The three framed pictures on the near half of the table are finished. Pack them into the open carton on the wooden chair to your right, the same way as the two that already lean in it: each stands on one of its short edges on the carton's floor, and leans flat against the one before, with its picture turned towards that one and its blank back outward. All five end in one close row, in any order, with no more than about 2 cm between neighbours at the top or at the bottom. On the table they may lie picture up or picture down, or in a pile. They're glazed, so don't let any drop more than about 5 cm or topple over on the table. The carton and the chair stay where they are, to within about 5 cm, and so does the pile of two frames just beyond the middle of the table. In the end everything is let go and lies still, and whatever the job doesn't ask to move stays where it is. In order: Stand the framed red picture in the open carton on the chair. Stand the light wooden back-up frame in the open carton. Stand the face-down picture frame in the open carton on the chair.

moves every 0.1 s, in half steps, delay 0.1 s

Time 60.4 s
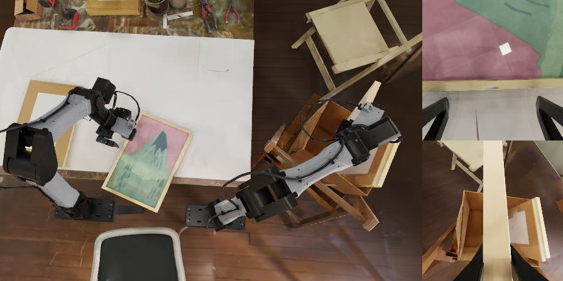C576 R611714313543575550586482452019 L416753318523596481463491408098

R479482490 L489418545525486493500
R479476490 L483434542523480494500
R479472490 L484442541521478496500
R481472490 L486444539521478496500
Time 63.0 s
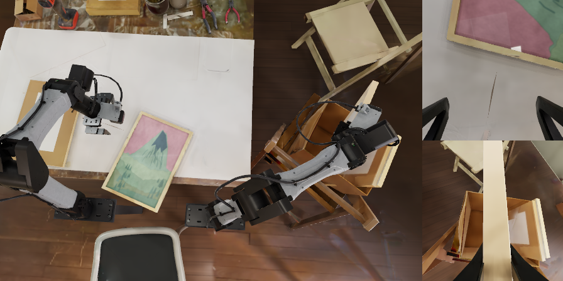C576 R609712312543573553587482454019 L408740328526597497488500401098

R522560482504500504490 L461498524498460502500
R528574481501500506490 L455498525498454504500
R530580481501500508490 L453498529498452504500
R532582481499498508490 L449500527496448504500
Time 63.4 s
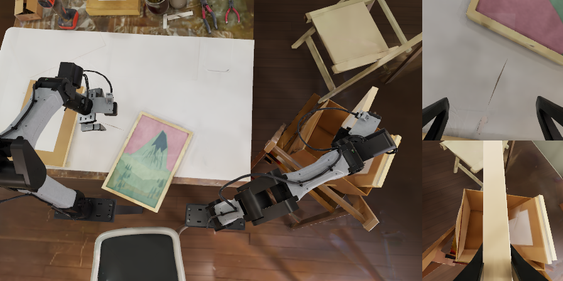C576 R612719309542572555587485452019 L402740332525597502508500400098

R532584479499498508490 L449502529496448504500
R533584477499498508490 L449506527494446503500
R533586477499498508490 L449508527492446501500
R533584477497496508490 L447514525492446501500
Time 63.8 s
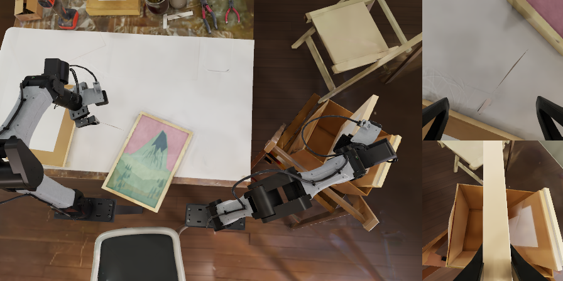C576 R617730307540573556587490451019 L393737337521597510535502406098

R533584477497496506490 L447518525492446501500
R535580477497498506490 L447520523490446503500
R539576474498498504490 L447520523490446501500
R543572472498500504490 L445520522490446501500
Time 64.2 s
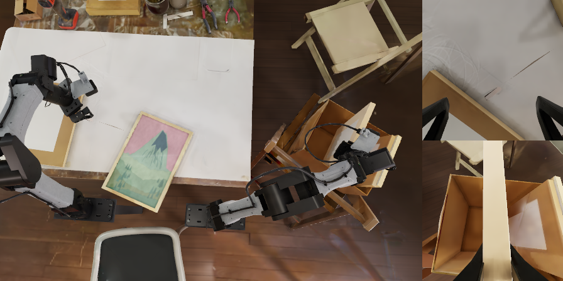C576 R621742305536573558588494452019 L384736341517597515560502420098

R545572473498500504490 L445520522492446501500
R547570471498500504490 L445520522492446501500
R547570471 L446520520492446501500
R547564473498500502490 L444522520492446501500
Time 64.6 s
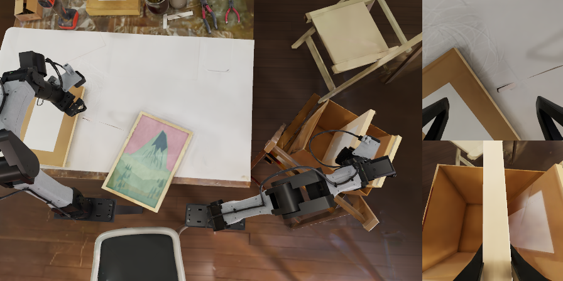C576 R626752302533574559588499452019 L375736345512598518579502439098

R545560475500498502490 L444522520492446501500
R543552476500498502490 L442524520492444501500
R539546478500498502490 L442524520494444501500
R534540481 L442524518494444501500
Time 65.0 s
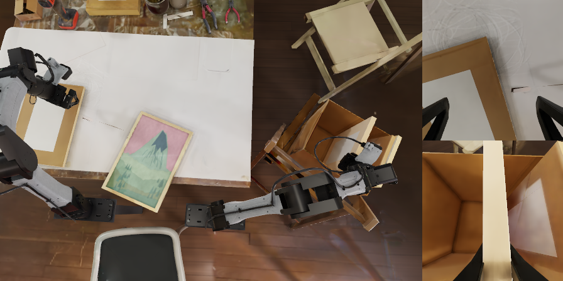C576 R631761299531574559587502451019 L366736349506598520593502464098

R532540485500496502490 L442524518494444501500
R530536485502496502490 L442526516494444501500
R530532485502496502490 L446528514494448501500
R524524486 L461528510494460501500
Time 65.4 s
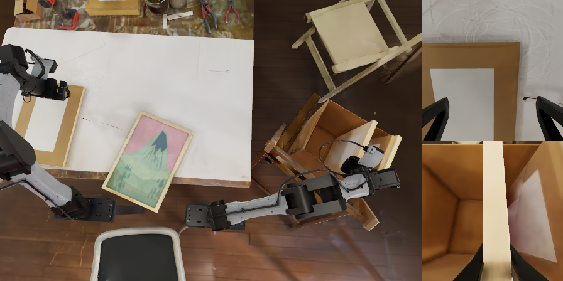C576 R635766297530574560587505451019 L357736353500598522600503491098

R522516486502498502490 L467526507494466501500
R524516486502496502490 L469526507494470501500
R524516486502496502490 L469526507494472501500
R521514488502496502490 L474528503492476499500
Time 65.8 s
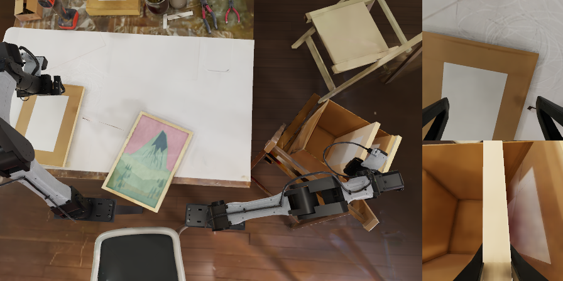C576 R637767296527574561587508451019 L352736355495597522600503508098

R515514490 L482528500492484499500
R517514490 L484528498492486499500
R519512488502496500490 L484530496492486499500
R522512486502496502490 L482530498492484501500
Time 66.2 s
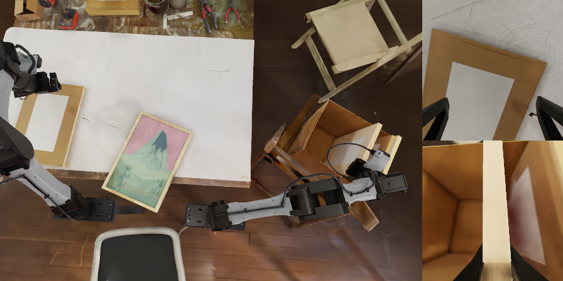C576 R639767295526574562587510451019 L349736356493597522598503517098

R522512486504496502490 L482530498492482501500
R515510488 L486530499492488501500
R511510489 L490528497492492499500
R509510493 L494528495492496499500
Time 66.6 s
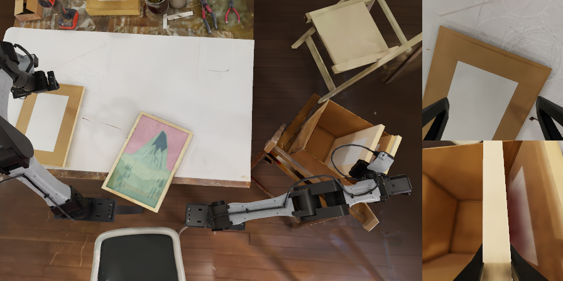C576 R641767294524574562586513451019 L347736356491597522597503524098

R509510495 L496528496492498499500
R509510495 L496528496490498499500
R509510495 L496530496490498499500
R507510495 L499526494492500499500
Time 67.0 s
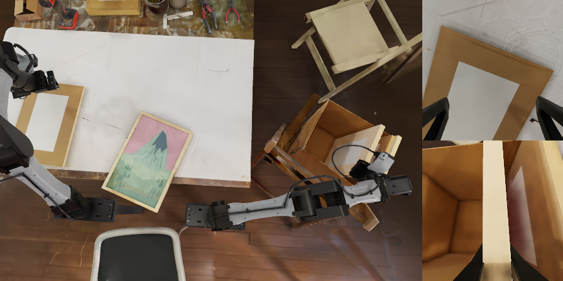C576 R641767294524574563586514451019 L346737356491597521597503525098

R504510496 L499514494
R502510500498496496490 L501506494
R502510500496496496490 L500506496
R502510500496496496490 L502506496
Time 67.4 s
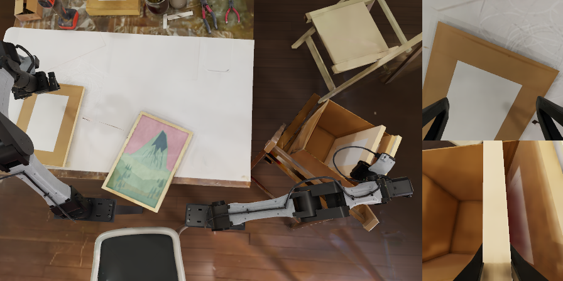C576 R641767294523573564586515452019 L346739356491598519597504525098

R502510500 L502504496
R500510498 L502506496
R500508498 L502504496
R500510496 L502504496
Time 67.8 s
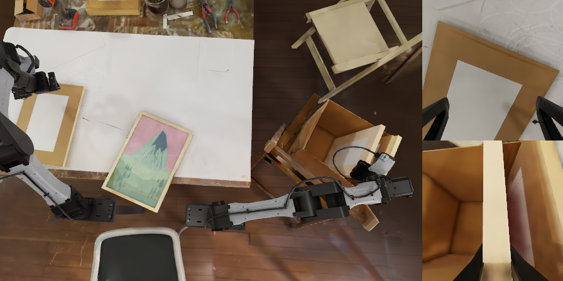C576 R641767294523573565587515453019 L346739356491598519597504525098

R500508496 L502504496
R500508496 L502504496
R500508496 L502504496
R500508496 L502504498
R500508496
R500508496
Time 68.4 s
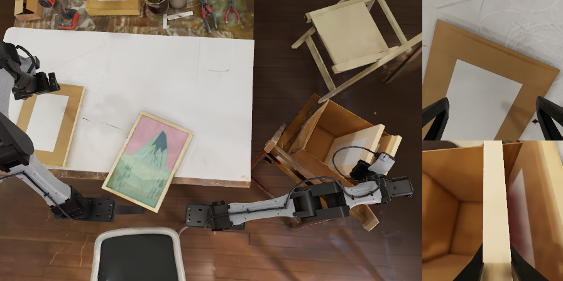C576 R641767294523572565587514453019 L346739356491598518597504525098

R501508494
R501508494
R501508494496502500534 L490502503500490502500
R501508494496502500534 L477502506500480502500
R481484486499504510524 L463500510502468502500
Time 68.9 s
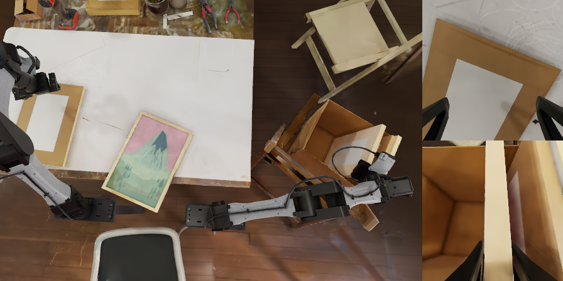C576 R643768294526573563589507455038 L346740355491598517596504526098

R470460481506508515500 L448492517506456505500
R467434468508510517500 L445482522510456505500
R473406455510512515500 L450480521510456505500
R488378442511516509500 L456482519510460505500
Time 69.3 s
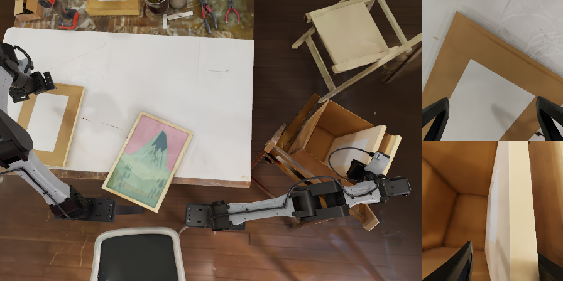C576 R639768291523576561591506458051 L340742356488598514591505542098

R488378465515514508500 L464484516510468505500
R464384502514506505500 L464484516510468505500
R434396531511500507500 L462484516508466505500
R415402543509498509500 L456484517507462507500
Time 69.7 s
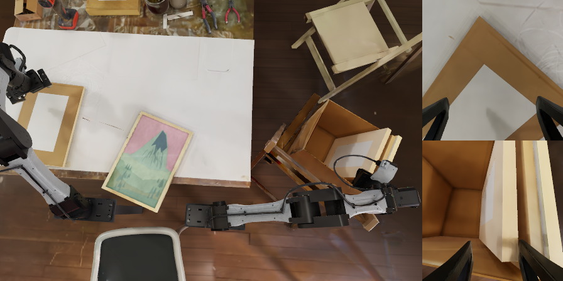C576 R638759283525578557590502456051 L335743357485598513583505555098

R429410547511498507500 L462484516507468507500
R424414552512498505500 L462484514509468507500
R414422551509498507500 L460482516509468507500
R402422550507496509500 L456484515509464507500
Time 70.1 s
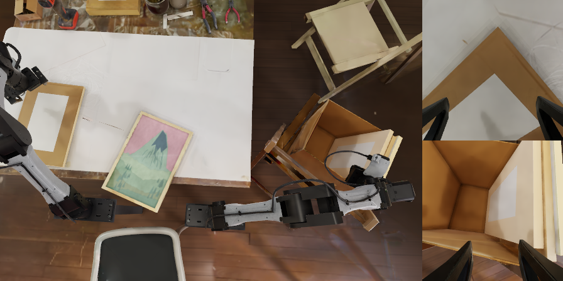C576 R629752285524580554592498461051 L331744358482598511574506567098

R423424548509498507500 L462484514509470507500
R421426546510498505500 L463484512509468507500
R409434543509500507500 L461484512509466507500
R397434545507498507500 L456484513509464507500
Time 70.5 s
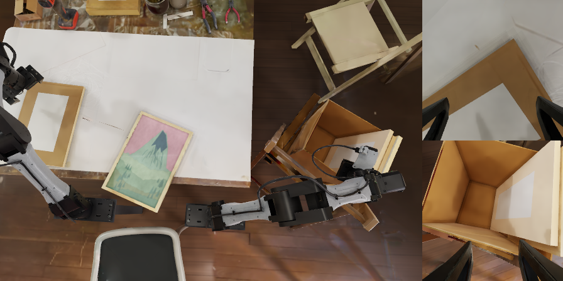C576 R618747289523583551595493468051 L327744358479597510564506576098

R415436543509500507500 L463486510509468507500
R415438541509500507500 L463486510509468507500
R406444536509500507500 L461486510509466507500
R393446539507500507500 L457486512509464507500
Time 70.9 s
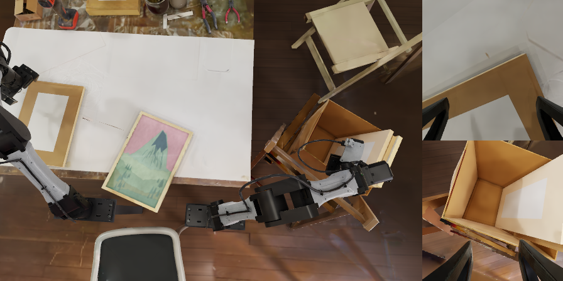C576 R607742293523584548596488475051 L322745359476597508553506585098

R412446537511502507500 L463486510509470507500
R412448537511502507500 L463486510509468507500
R402456532509502509500 L461486508509466509500
R388456536507500509500 L457488510511464509500
